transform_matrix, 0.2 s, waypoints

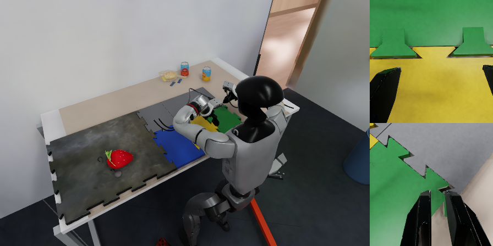R 394 -206 69, 47 43 -77, 68 -73 1, 14. L 285 -46 77, -1 -50 -87, -100 -5 4, 83. Camera -354 467 828, 63 -35 -69, -48 -88 0
right matrix: 0.560 0.681 0.471 0.394 0.529 -0.732 0.429 -0.206 0.637 0.009 -0.771 0.069; gripper: 0.014
left matrix: 0.060 -0.998 -0.007 0.285 -0.864 -0.049 -0.502 -0.046 0.500 0.036 -0.865 0.077; gripper: 0.083

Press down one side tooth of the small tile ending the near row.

right matrix: 0.547 0.685 0.481 0.361 0.530 -0.728 0.435 -0.245 0.648 0.017 -0.762 0.089; gripper: 0.083
left matrix: 0.097 -0.992 -0.083 0.286 -0.861 -0.042 -0.506 -0.064 0.498 0.121 -0.859 0.032
